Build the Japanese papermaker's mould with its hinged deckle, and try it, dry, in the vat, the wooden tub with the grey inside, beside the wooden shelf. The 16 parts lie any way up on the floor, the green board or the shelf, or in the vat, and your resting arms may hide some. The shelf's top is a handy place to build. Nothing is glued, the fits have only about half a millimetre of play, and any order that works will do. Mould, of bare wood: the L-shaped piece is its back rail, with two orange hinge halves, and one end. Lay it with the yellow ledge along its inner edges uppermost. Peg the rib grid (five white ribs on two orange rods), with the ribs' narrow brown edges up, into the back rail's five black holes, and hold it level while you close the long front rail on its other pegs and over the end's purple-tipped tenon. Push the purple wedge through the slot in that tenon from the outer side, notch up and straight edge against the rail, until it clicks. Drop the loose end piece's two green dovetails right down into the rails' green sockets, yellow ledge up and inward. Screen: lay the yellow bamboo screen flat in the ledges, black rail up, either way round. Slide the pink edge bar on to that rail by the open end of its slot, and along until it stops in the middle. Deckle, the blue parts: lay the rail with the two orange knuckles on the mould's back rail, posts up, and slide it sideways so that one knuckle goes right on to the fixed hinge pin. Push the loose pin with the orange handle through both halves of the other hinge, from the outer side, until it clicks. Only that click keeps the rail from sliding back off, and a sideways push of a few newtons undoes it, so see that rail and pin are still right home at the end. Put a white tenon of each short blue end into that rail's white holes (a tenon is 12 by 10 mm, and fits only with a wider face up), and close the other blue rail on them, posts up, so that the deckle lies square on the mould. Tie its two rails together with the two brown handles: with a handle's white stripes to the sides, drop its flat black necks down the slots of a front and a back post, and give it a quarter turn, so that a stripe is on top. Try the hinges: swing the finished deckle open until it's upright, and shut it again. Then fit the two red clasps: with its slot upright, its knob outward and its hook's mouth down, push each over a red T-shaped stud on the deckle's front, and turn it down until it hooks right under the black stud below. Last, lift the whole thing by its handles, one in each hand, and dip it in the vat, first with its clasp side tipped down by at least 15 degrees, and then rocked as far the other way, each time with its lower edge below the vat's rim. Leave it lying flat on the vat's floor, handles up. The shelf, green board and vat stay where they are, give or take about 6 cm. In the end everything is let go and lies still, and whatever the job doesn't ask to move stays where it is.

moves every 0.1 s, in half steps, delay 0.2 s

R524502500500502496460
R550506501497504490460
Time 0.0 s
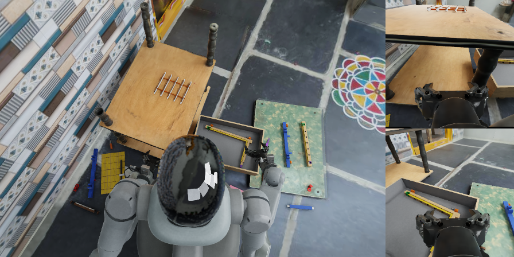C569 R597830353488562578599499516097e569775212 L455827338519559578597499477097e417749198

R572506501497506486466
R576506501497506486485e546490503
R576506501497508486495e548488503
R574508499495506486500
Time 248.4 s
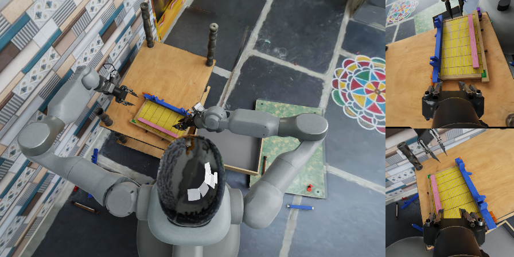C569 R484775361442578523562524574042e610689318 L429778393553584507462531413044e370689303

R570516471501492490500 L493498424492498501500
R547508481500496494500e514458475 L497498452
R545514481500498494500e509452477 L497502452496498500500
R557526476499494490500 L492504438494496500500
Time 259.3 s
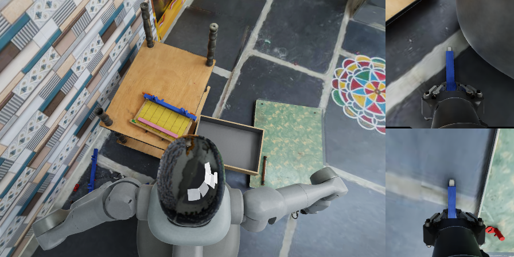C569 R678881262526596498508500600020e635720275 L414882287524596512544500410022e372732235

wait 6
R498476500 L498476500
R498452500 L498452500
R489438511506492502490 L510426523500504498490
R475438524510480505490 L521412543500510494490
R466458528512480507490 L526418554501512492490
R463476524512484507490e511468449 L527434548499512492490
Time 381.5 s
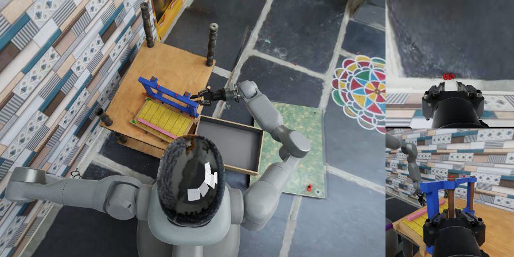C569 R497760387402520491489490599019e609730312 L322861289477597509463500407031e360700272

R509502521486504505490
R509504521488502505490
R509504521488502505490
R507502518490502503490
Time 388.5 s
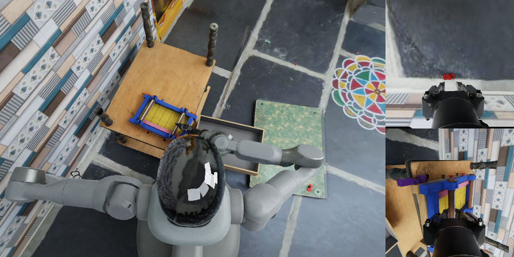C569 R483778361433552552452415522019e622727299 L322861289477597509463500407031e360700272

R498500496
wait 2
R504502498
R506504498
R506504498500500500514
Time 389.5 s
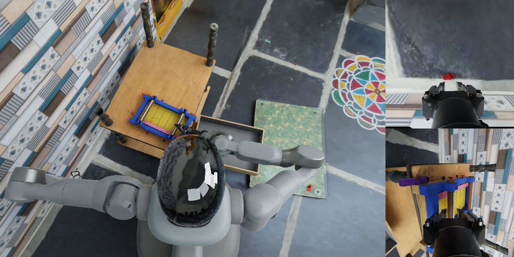C569 R482777359431552551452415521030e622727298 L322861289477597509463500407031e360700272

R508504507
R510504507
R526494494
R541480483
R563484484500504496500
R577494489500506494500
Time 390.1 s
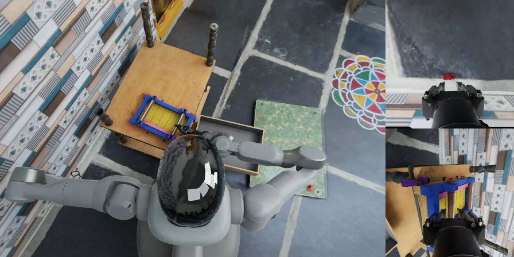C569 R484776357431552551452415521032e624726296 L322861289477597509463500407031e360700272

R578500493500508494500e542476429
R574514499500510494500e532484434
R576532501499510492500
R578540503499510490500
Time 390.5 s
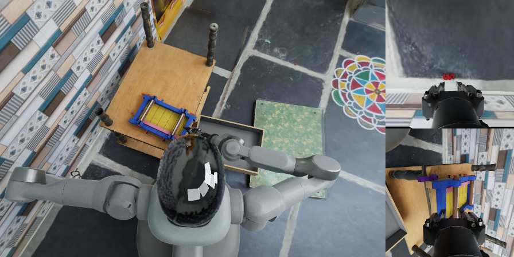C569 R498775353434554553450416523032e632720284 L322861289477597509463500407031e360700272

R556530502497508492500
R554532499497508492500
R564540494497508490500
R576550491495510488500
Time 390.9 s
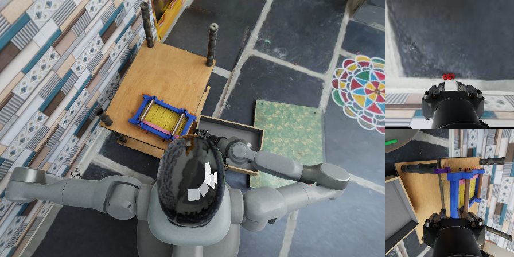C569 R508780353439557555447419525032e636717275 L322861289477597509463500407031e360700272

R554534497497508492500
R554532495497508492500
R566540492497508490500
R575546489495510490500
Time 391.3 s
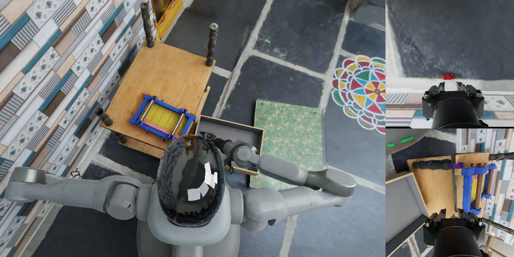C569 R518786351444560557444422528032e638714268 L322861289477597509463500407031e360700272

R556534494495508492500
R558534494497508492500
R568540492497508490500
R581548487495510488500
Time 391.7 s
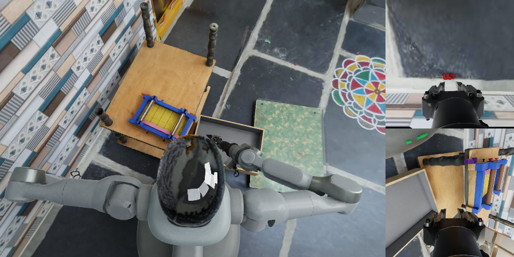C569 R527792349448563558442425531032e639711263 L322861289477597509463500407031e360700272

R560532494497508492500
R560532492497508492500
R569536488497508490500
R581544485497510488500
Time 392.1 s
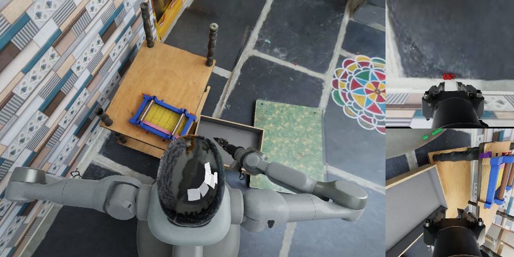C569 R538798347454567559440428534032e640708257 L322861289477597509463500407031e360700272

R559530490497508490500
R559530488497508490500
R569534486497508490500
R583542483497510490500
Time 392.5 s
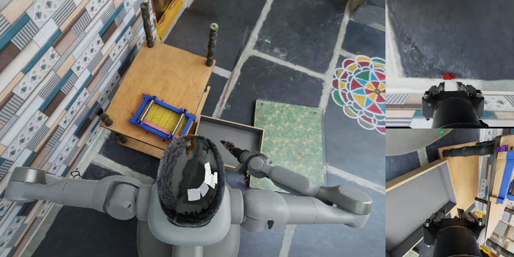C569 R548804344460570560437432537032e641705252 L322861289477597509463500407031e360700272

R561528488497508492500
R561528486497508490500
R571532483499508490500
R583538479497510488500
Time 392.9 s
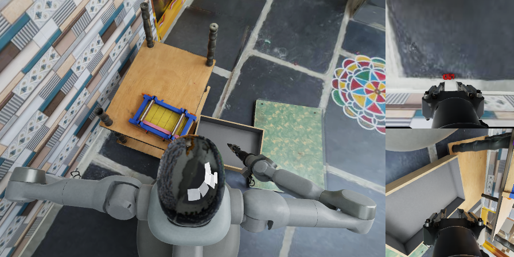C569 R557809342465572560436435540032e641702248 L322861289477597509463500407031e360700272

R563528484497508490500
R559524486497506492500
R571528481497508490500
R587534476497510488500
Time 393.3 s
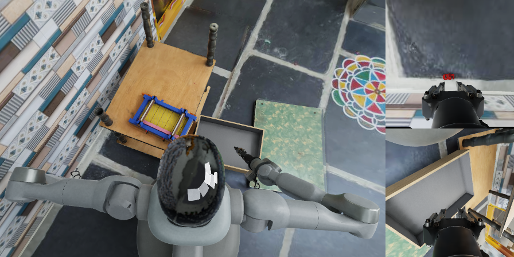C569 R568814338471574561434438543032e640699245 L322861289477597509463500407031e360700272

R561524482497506492500
R563522482497506490500
R573524477499506488500
R586530472497508488500
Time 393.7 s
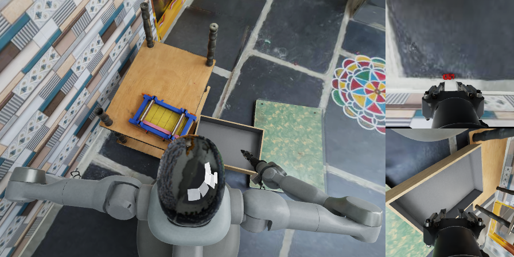C569 R578818335477576561433442546032e640697242 L322861289477597509463500407031e360700272

R563522480497508492500
R563518480497506490500
R571522475497506490500
R586526470497508488500e498478500
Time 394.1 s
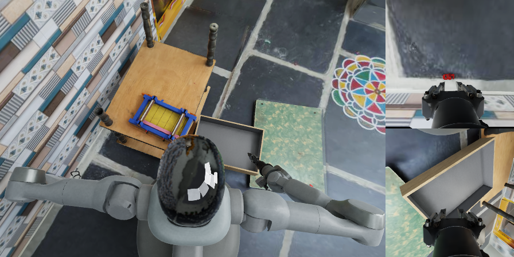C569 R589822332482577561431446549032e640694240 L322861289477597509463500407031e360700272

R565518478497506490500e500482504
R564510492501506490500
R573514485501506490500
R586526468497506488500
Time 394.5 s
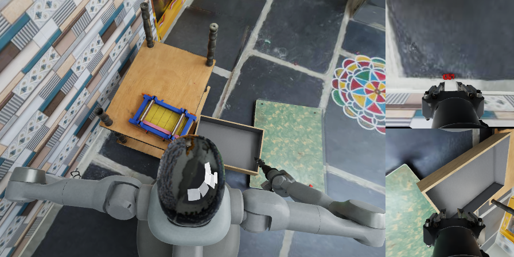C569 R600826327489578561430450551032e640691240 L322861289477597509463500407031e360700272

R565518476497504490500
R561520476495504490500
R568524474495506488500
R582530469495506488500
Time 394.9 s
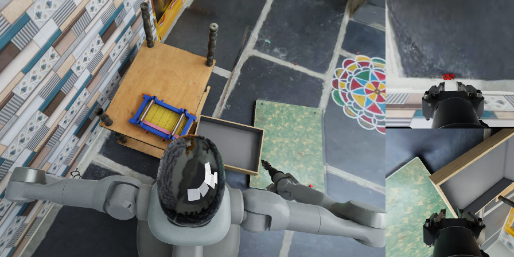C569 R611830323494580560429454554032e640690240 L322861289477597509463500407031e360700272

R557520478497504492500
R559522476497504490500
R564526472495504490500
R578532465493504488500
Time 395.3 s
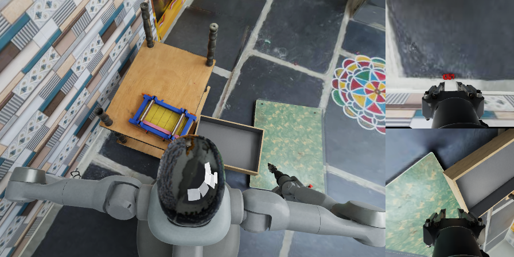C569 R622834319500581559428459556032e640691240 L322861289477597509463500407031e360700272

R555520478497502492500
R555520476497502492500
R566524472495504490500
R580528465493504488500
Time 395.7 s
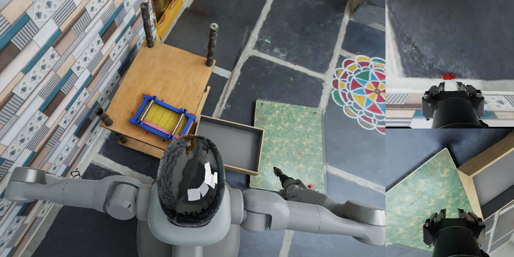C569 R631839314504582557427464558032e640692241 L322861289477597509463500407031e360700272

R557518478495502490500
R557518476495504490500
R566522472495504490500
R578526463493502488500
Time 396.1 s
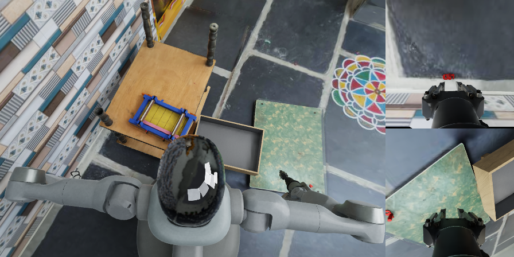C569 R642843310509584554426469560032e640694242 L322861289477597509463500407031e360700272

R556516474495502490500
R554514474495502490500
R566518470493502490500
R580520463493504488500
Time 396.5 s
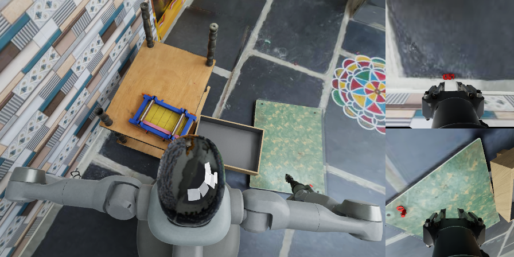C569 R652847305514585551425475562032e640696243 L322861289477597509463500407031e360700272

R559512476495502490500
R556512474495502490500
R568514470493502488500
R580516463491502487500
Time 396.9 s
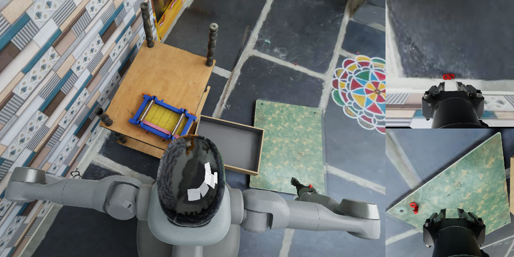C569 R663851300519586548425481563032e640698244 L322861289477597509463500407031e360700272

R556510474495502490500
R556510474495502490500
R562510470493500490500
R564508470493500490500
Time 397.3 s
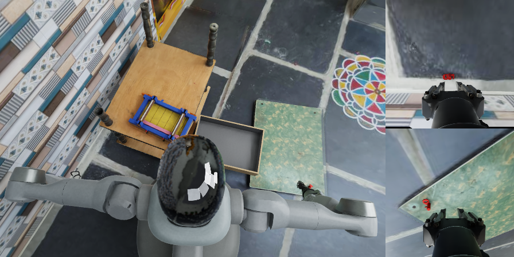C569 R673854295525586545425488565032e641700245 L322861289477597509463500407031e360700272

R556506474493502490500
R537502482495502492500
R533500484498502494500
R533500484498500494500
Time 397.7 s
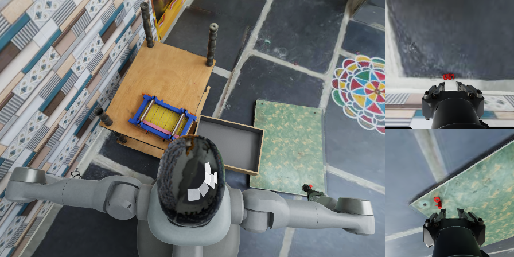C569 R682856291529586541424494565032e641703246 L322861289477597509463500407031e360700272

R533500486496500494500
R529500488496500494500
R527498490498500494500
R527498488
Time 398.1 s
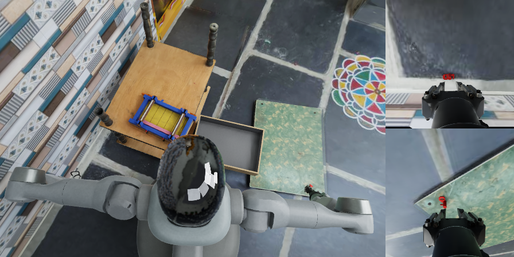C569 R685856289531587539424497565032e640704247 L322861289477597509463500407031e360700272

R527498486498502496500
R527498488498502494500
R520498493
R514496493
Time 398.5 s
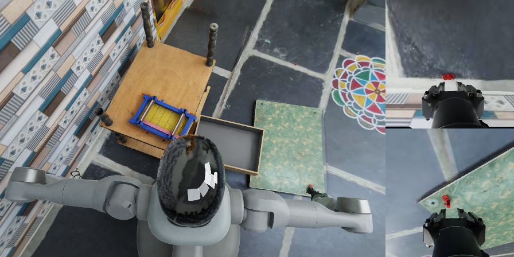C569 R688857288532587539424499565032e640704247 L322861289477597509463500407031e360700272

R514496493
R514496493
R514496493
R514494495
R514494495
R510496495
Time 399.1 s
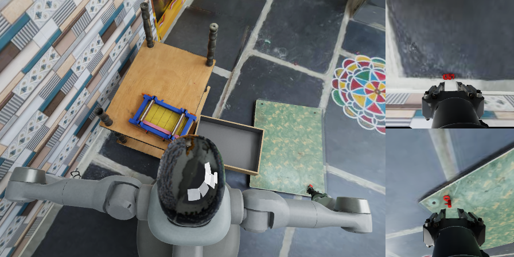C569 R689857288532586539424499565032e640705247 L322861289477597509463500407031e360700272

R510496495
R510496495
R510496495
R510496495
R508496497
R506496498
R504498500
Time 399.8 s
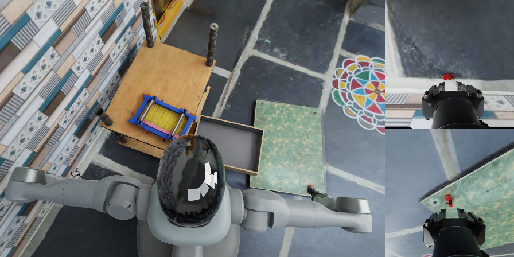C569 R689857287533586538425500566032e640705247 L322861289477597509463500407031e360700272

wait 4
R507514510 L496506504498492506500
R511528517502498502500 L495514510497484510500
R512550527502496502500 L503520520499476512500
R518562527498496500500 L499520520499470514500
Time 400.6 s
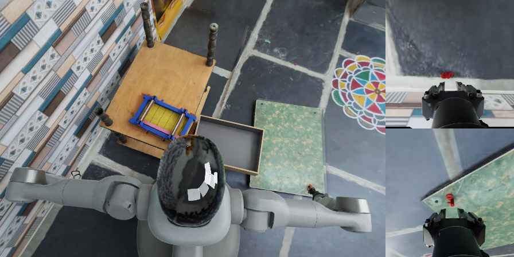C569 R691858288533586538425500566032e640707248 L321861289474596507466497406031e360701271

R512556525 L501518520501468514500
R509542521 L497514520501466516500
R507526514 L497512514501464514500
R503518510 L501510514503464512500
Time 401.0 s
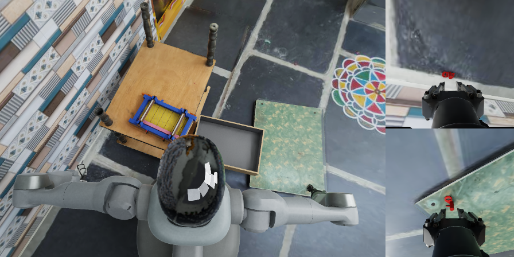C569 R695868293532586539423500564032e639718253 L321865292463593498488493401031e360709268

R500510506502500500468 L498512506503464512500
R496504504502500502468 L502516502505464512500
R496502502500500502479 L502522496505464512500
R498500502500500500488 L502526494505464510500
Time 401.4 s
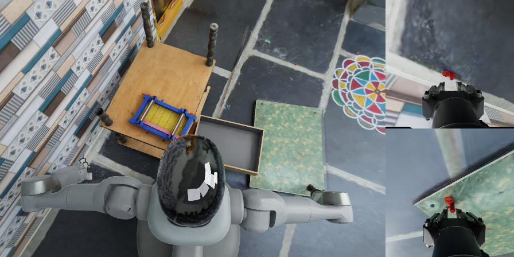C569 R696871294533586539423500564017e638722254 L321867293456589489515495401031e362718265

R498500502500500500488 L494526494504478506500
R496502504500500500488 L486520497502492502500
R496500504 L484516495
R496500504 L490514497
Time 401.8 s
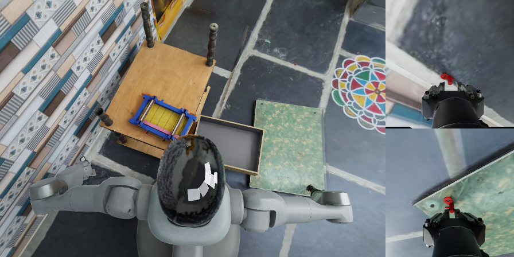C569 R696871294533586539423500564013e638722254 L321873291454587482534499406031e365727264

R494502504 L492514495
R494500504 L494510498
R496500504 L492510497e507518492
R496502504 L492512497e507520492
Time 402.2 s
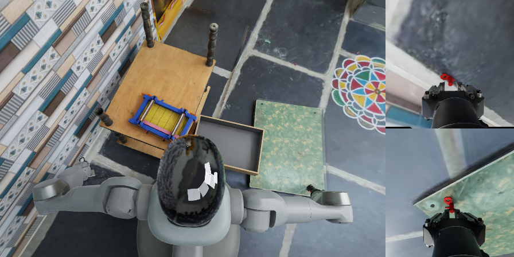C569 R696871294533586539423501564013e638722254 L319875291454587482534499406031e366730263

R496500504 L495510492
R496500504 L496504496500498502470
R496502504 L498502500500498502470
R496500504 L500500502500498500481
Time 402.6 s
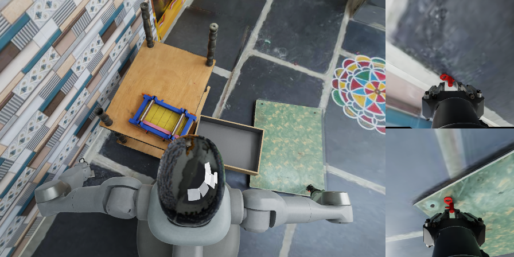C569 R696871294533586539423501564013e638722254 L318877290454587482535499406020e367732262

R496500504 L500500500500500500489
R496502504 L498500500500500500489
R496502504 L498500500500500500489
R496500504
R496500504
R496502504
R496500504
R496500504
R494502504
R494502504
R494500504
R496500504
R496502502
R496500504
R496500504
R496502502
R496502502
R496500504
R496500504
R496502502
R496502502
R496500504
R496500502
R496502502
R496502502
R496500504
R496500502
R496500502
R496476504 L500476500
R496452502 L500452500
R483444517502498504490 L519450511502496494490
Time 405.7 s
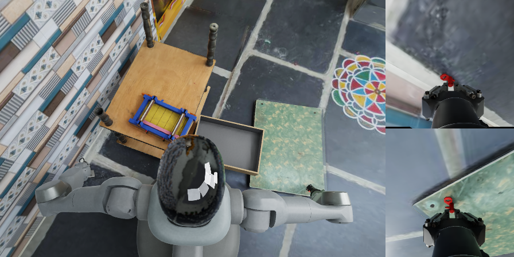C569 R695870294532586539423500564013e638719253 L318876290454587481535499407013e366730263

R462452532500496506490 L545466519505492484490
R456464537500496506490 L547476517505494484490
R451472541502496506490 L543482517505494486490
R445478544500494506490 L553490521505490482490
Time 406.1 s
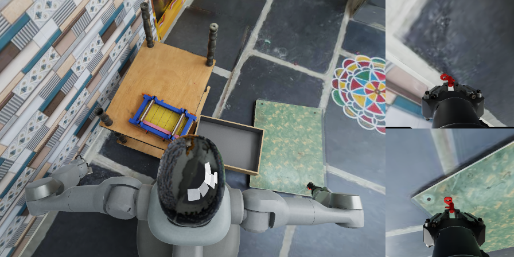C569 R691861297530587539422499562013e640711251 L323868292461590481539498408013e363722263

R437480550500494506490 L556492525505490480490
R460486535 L533494516503494488490
R458486533502496504490 L535486514503494488490
R450482537500494504490 L549476517503490482490
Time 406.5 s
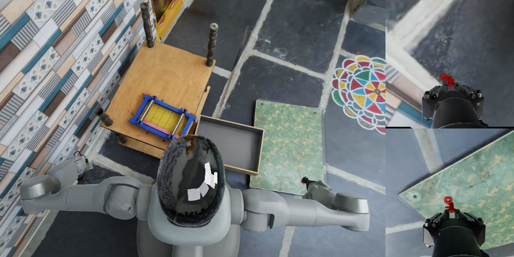C569 R680857305525588540419497559013e640706249 L333866297474595483545496411013e361716265

R437478550500492506490 L552468527505488482490
R458484535502496504490 L533480516503494488490
R460482533502496504490 L535478514503494488490
R450478535500494504490 L547468517503490484490
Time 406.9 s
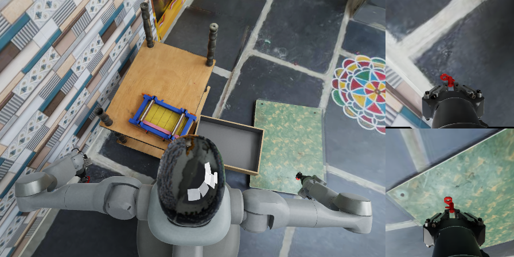C569 R671855311522589540417495556013e641704248 L341861300486598484551493414013e360710266

R437474548502492506490 L552458529505490482490
R458482533502496504490 L533474516503494488490
R460482531500496502490 L533474510503494488490
R448478535500494502490 L549464513503490484490
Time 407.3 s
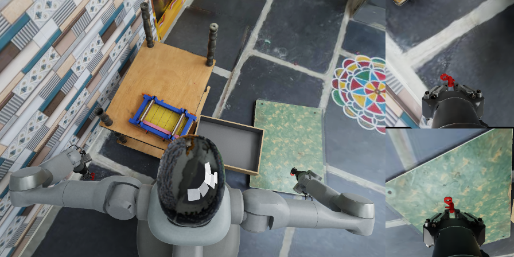C569 R662851317518590541415493553013e641702247 L350855305498599486556490418013e360702270

R433472548502492506490 L549456521505490484490
R456482531500494504490 L533474508503494490490
R460480531502494502490 L532474502501494490490
R450476533500494502490 L549464509503488482490
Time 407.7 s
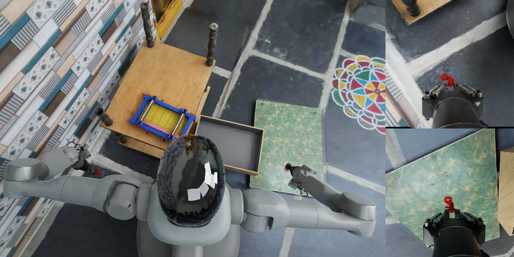C569 R652848324514590541413492549013e641701246 L359848309510599490561486422013e361692277

R435470542502492504490 L551456519505488482490
R458478533502494504490 L533474508501494490490
R458478527500494502490 L534472506503494490490
R450472533500492502490 L549462513505488484490e514460523
